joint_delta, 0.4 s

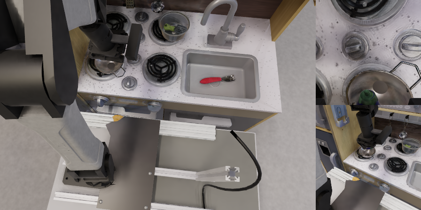R joints 7 105 64 -38 7 102, 363 69 141, 20 -9 -98, -97 8 -21, 32. Camera -4 -143 703, 35 3 -94, 10 -100 0

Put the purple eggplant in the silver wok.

R502525483509504502514
